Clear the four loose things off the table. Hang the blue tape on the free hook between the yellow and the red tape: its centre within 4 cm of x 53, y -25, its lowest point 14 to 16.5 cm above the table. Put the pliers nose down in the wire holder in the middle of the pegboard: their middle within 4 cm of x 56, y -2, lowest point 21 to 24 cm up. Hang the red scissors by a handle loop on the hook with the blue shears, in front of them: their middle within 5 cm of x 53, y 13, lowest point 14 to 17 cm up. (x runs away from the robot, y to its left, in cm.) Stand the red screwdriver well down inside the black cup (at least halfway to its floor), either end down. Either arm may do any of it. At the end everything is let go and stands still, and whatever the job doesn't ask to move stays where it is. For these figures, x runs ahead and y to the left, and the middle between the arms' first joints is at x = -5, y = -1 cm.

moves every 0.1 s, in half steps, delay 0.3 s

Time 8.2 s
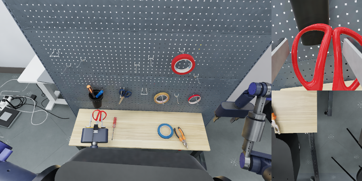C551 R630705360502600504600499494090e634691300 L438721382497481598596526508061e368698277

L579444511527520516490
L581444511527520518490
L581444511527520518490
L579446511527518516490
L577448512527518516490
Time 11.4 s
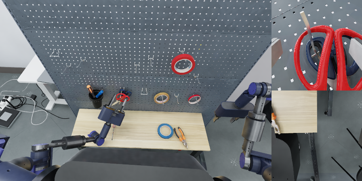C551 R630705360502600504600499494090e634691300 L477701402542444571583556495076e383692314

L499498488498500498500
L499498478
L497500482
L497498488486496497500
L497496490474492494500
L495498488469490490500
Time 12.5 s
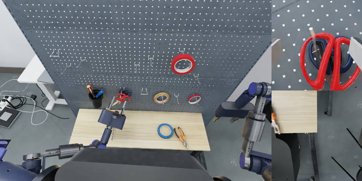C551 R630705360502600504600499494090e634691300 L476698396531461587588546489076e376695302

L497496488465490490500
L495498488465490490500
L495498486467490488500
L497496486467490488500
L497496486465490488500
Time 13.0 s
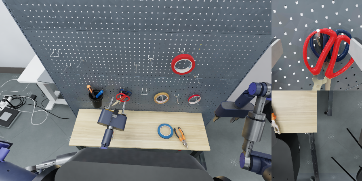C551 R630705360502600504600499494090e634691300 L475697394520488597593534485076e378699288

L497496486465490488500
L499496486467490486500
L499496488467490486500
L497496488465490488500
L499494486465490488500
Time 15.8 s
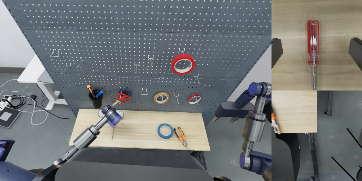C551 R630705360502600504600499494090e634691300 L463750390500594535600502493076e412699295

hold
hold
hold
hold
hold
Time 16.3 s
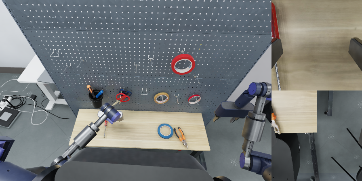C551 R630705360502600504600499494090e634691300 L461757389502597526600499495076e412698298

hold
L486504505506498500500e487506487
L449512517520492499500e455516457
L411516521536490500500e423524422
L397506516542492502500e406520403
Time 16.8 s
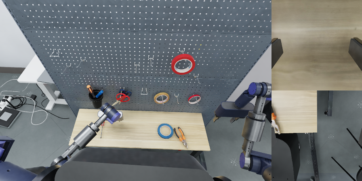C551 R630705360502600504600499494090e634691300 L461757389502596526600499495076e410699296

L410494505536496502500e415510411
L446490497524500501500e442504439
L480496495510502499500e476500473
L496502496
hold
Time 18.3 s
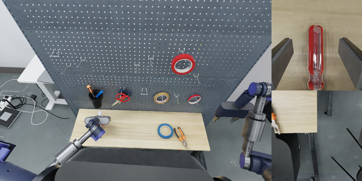C551 R630705360502600504600499494090e634691300 L438761396500582557600499501051e391702278

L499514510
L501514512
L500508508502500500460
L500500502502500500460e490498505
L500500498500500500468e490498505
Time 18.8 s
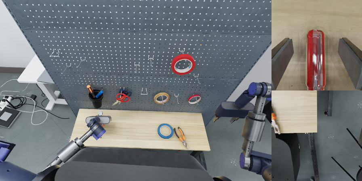C551 R630705360502600504600499494090e634691300 L438765399500583557600499501051e391702281

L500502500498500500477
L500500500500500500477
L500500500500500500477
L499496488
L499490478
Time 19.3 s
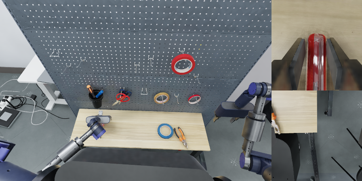C551 R630705360502600504600499494090e634691300 L438766401500582557600499501024e390702282

L498492474
L498492474
L499494482
L498476458502500502490
L496454428504500502490
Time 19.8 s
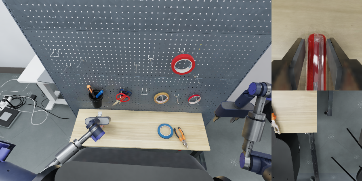C551 R630705360502600504600499494090e634691300 L437764397500582557600499502024e389702278

L498430440510500501490
L500406468518498503490
L503404480526496504490
L505410482532496506490
L505412482534496506490
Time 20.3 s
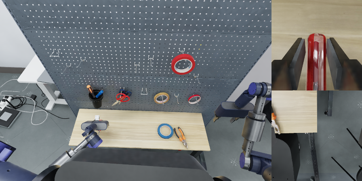C551 R630705360502600504600499494090e634691300 L437750385498578562600501502024e387702266

L507414482534496506490
L505416486535496508490e483492477
L503416490535496508490e481494489
L504416498534496506490
L504420500534494506490
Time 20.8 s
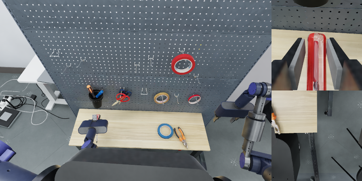C551 R630705360502600504600499494090e634691300 L438725381491555583600504508024e386700254

L504422504535494508490
L504422506535496508490
L505422510535496508490
L505422512534496506490
L505422512534496506490
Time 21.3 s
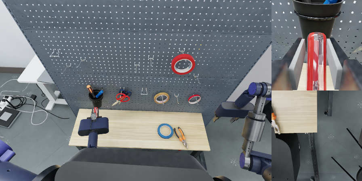C551 R630705360502600504600499494090e634691300 L439703381484523596599506515024e383699253

L503422514535494508490
L503422516537494508490
L505424516536496506490
L505424516534496506490
L503422516535494508490
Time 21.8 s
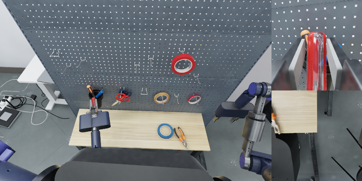C551 R630705360502600504600499494090e634691300 L439681384479490597597506522024e383701263

L503422516536494506490
L503422516536496506490
L503424516534496506490
L505426516534494506490
L503444512526496504490
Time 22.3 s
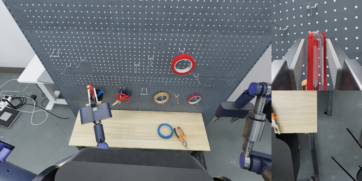C551 R630705360502600504600499494090e634691300 L440661388476457587596504528024e383701278

L500460508518498503490
L500478504508498502490
L500494502
hold
hold
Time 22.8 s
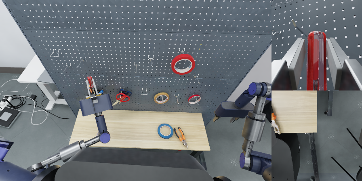C551 R630705360502600504600499494090e634691300 L441646391476437574595501532024e384700292

L500510504
L498520508
L499524510
L499524510
L499524510502500498490
L499524510
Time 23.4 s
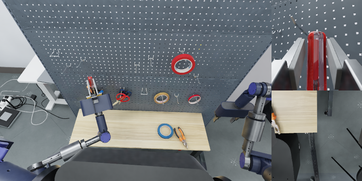C551 R630705360502600504600499494090e634691300 L441648392476436573595501532024e384700293

L498524508
L498524506
L498524504
L498526502
L498526502
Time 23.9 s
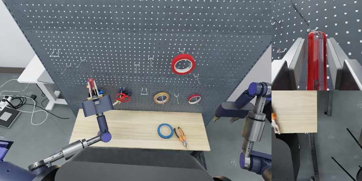C551 R630705360502600504600499494090e634691300 L440655395475436573595500532024e385699294

L500526502
L500524502
L500524502
L498526502
L498526502
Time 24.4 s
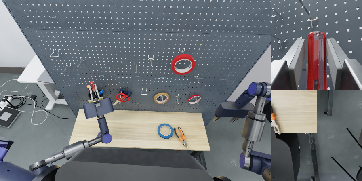C551 R630705360502600504600499494090e634691300 L440662395475436573595500532024e386699294

L500526502
L500526502
L498526502
L498524502
L500524502
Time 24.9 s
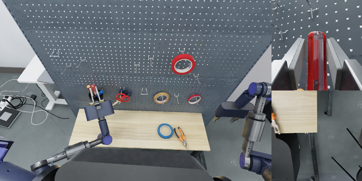C551 R630705360502600504600499494090e634691300 L440669396475436573595500532024e388699295

L500526502
L498526502
L498526502
L500524502
L500524502
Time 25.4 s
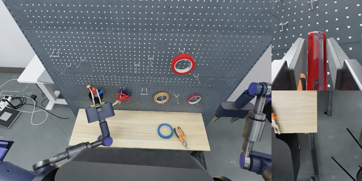C551 R630705360502600504600499494090e634691300 L440677396475436573595500532024e390699295

L500514500500500500521
L500504500500500500521
L500500500500500500513
hold
hold
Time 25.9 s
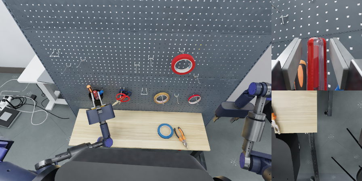C551 R630705360502600504600499494090e634691300 L439682397475436573595500532038e392699296

hold
L505488484
L512476465
L509470455500510500500
L507464451500518500500
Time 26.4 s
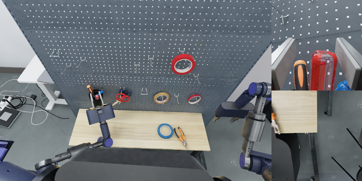C551 R630705360502600504600499494090e634691300 L440681396475436573595500532044e391699295

L498472462500524500500
L492478474500528500500
L493484482498522502500
L495488486500516502500
L498496492500508500500
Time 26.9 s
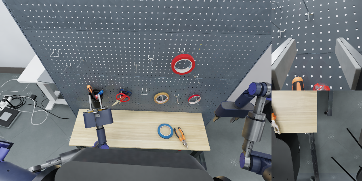C551 R630705360502600504600499494090e634691300 L442672386485436575598499518044e380700289

hold
hold
hold
hold
R498504500e498502498
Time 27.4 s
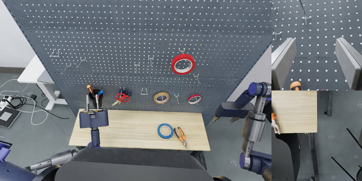C551 R630705360502600504600499494090e634692300 L440670383493436576600499509044e371698287

R490514505500508500500e490504497
R481526509498516500500e480508493
R471536510498520500500e469510492
R461546512498524500500e461514486
R451558513496528498500e453516485
R443564511498532498500e447516481
R436568510498536496500e441516477
R430572506498536494500e436514476
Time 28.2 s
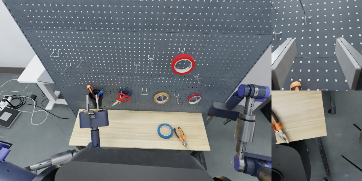C551 R623714363503600503597498475090e626694298 L440670383493436576600499509044e371698287

R422572505500536494500e434512472
R416574501502536494500e430510468
R414570497504534494500e432508466
R411566493506532494500e432506466
R411560491506530494500e434502466
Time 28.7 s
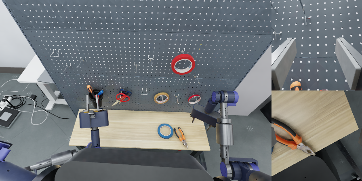C551 R605734366508600500581494442090e610698291 L440670383493436576600499509044e371698287

R411552487508528494500e436498468
R413544487510524493500e442496467
R417538487508520496500e446494471
R425532488508518498500e452494475
R435524490510516497500e461494476
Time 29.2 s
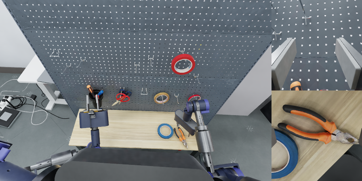C551 R581750364515599503559494420090e593699283 L440670383493436576600499509044e371698287

R445516491508512500500e467494480
R460512494506508500500e475494485
R478506497e486496493
R492502498e496498498
hold
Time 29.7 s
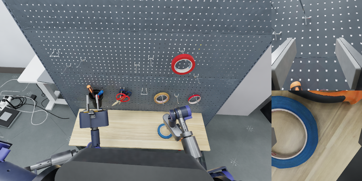C551 R565757362518598508546499411090e582697276 L440670383493436576600499509044e371698287

hold
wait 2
R498508500496500506460
R498514502495500512460
R500518504493500516475
R500522504491500517492e538506526
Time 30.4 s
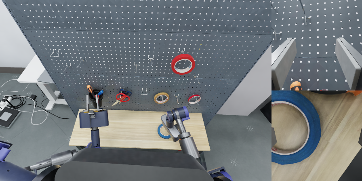C551 R562758361518598508545500411080e581697276 L440670383493436576600499509044e371698287

R500522506491502515500e542508528
R504520506493500514500
R502518504497500510500
R500518502
R500518500
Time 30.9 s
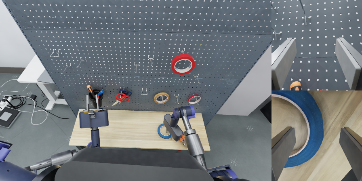C551 R562763362503600501545499410047e587698280 L440670383493436576600499509044e371698287

R500518498e518504505
R500510500498500500460e516504507
R502502502500500500460
R500498502500500500472
R500500498500500500475
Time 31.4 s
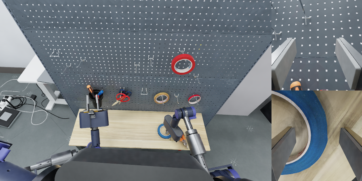C551 R561768362500600500545500411047e589698280 L440670383493436576600499509044e371698287

R500500500500500500475
R500500500500500500475
R502472500502498498490
R504446500506496496490
R508436504516490491490
R512432505523486487490
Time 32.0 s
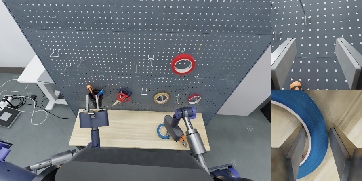C551 R562767362500600500544500410026e590699280 L440670383493436576600499509044e371698287

R516452507525486482490
R517472509527484480490e538514472
R516478507527482482490e544514469
R519476509527482482490
R519476509529484480490
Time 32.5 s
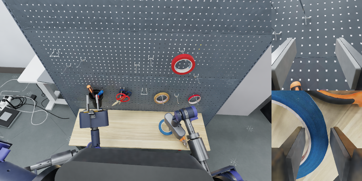C551 R564752364511598518555510417026e593700275 L440670383493436576600499509044e371698287

R516476507529484480490
R517476509527482482490
R517474511527482482490
R517472511529484480490
R517470513529484480490
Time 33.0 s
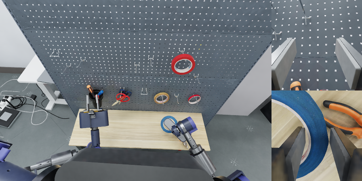C551 R569745367522586546570519431026e604703267 L440670383493436576600499509044e371698287

R517470513527482480490
R517470515527484482490
R515468515529484482490
R515466517527482480490
R517464517527482480490
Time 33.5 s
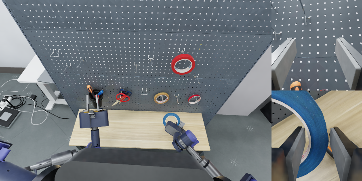C551 R573737371526566571583521449026e618704260 L440670383493436576600499509044e371698287

R517464519529484482490
R515464519529484480490
R515460519527482480490
R515460521527482482490
R515462523529482482490e550486499
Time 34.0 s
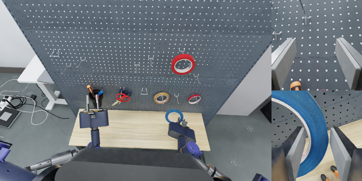C551 R577727376523539589593517469026e632702258 L440670383493436576600499509044e371698287

R515460523527484480490e546484501
R517460521527484480490
R513468517523486485490
R511478513515490487490
R504488506508496494490
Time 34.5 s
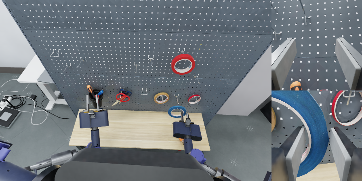C551 R582716382512511599599506487026e646698259 L440670383493436576600499509044e371698287

hold
hold
hold
hold
R499500510
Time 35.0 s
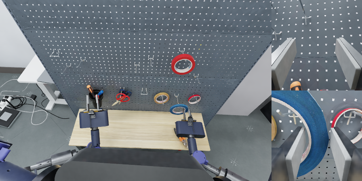C551 R583712385506501600600499494026e652696262 L440670383493436576600499509044e371698287

R497500520
R497498524
R499498524
R499500524
R497500524
R497500524
R499500522
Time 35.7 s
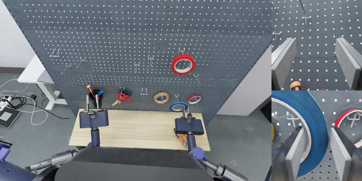C551 R583712390507500600600500493026e651696265 L440670383493436576600499509044e371698287

R499504522
R499506524
R501508520
R501510518
R501514514
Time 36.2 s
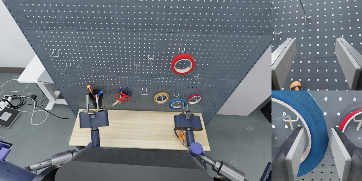C551 R583713396507500600600499493026e649697269 L440670383493436576600499509044e371698287

R499516510
R498510506500498500517
R500502502500498500517
R500500500500500500510
hold
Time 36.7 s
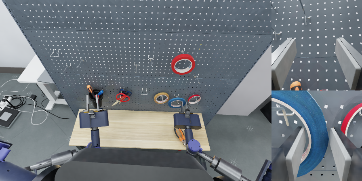C551 R583716400507501600600500493029e648697271 L440670383493436576600499509044e371698287

hold
hold
R497500488
R497498478
R498500474498500500537
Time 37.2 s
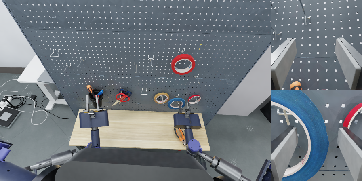C551 R583716400506501600600500494043e648697271 L440670383493436576600499509044e371698287

R501500476496500500537
R499500480496500500519
R499496482484500501500
R499494482472500502500
R501492482468502504500
